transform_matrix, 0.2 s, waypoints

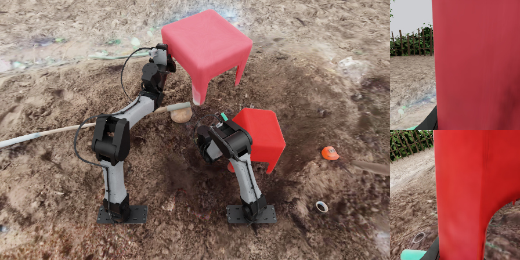R 405 -205 462, 67 -75 -3, -72 -63 -30, 14. L 585 79 765, 94 -21 27, -21 -98 -1, 15. Camera -170 -36 1296, 55 0 -84, 0 -100 0
right matrix: -0.201 -0.718 0.666 0.405 -0.219 -0.630 -0.745 -0.205 0.955 -0.296 -0.031 0.462; gripper: 0.014
left matrix: -0.269 -0.215 0.939 0.585 0.053 -0.977 -0.209 0.079 0.962 -0.007 0.274 0.765; gripper: 0.015

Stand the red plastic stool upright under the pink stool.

right matrix: -0.149 -0.726 0.671 0.402 -0.177 -0.648 -0.741 -0.206 0.973 -0.229 -0.032 0.454; gripper: 0.000
left matrix: -0.269 -0.215 0.939 0.585 0.053 -0.977 -0.209 0.079 0.962 -0.006 0.274 0.765; gripper: 0.000
